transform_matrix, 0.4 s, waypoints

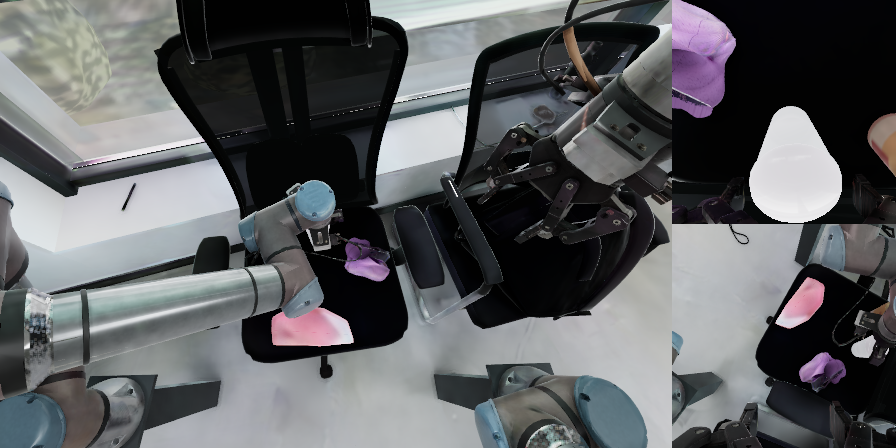R 258 -259 643, -2 17 -98, 83 56 8, 61. L 469 16 233, 34 5 -94, -16 99 0, 87. Camera 88 -30 950, 47 -2 -88, -3 -100 0
right matrix: -0.561 0.827 -0.019 0.258 0.813 0.556 0.174 -0.259 0.155 0.082 -0.985 0.643; gripper: 0.061
left matrix: -0.927 -0.163 0.339 0.469 -0.154 0.987 0.053 0.016 -0.343 -0.003 -0.939 0.233; gripper: 0.087

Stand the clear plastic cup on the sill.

right matrix: -0.561 0.827 -0.020 0.258 0.813 0.556 0.173 -0.259 0.154 0.081 -0.985 0.643
left matrix: -0.927 -0.163 0.338 0.469 -0.154 0.987 0.054 0.014 -0.342 -0.002 -0.940 0.209
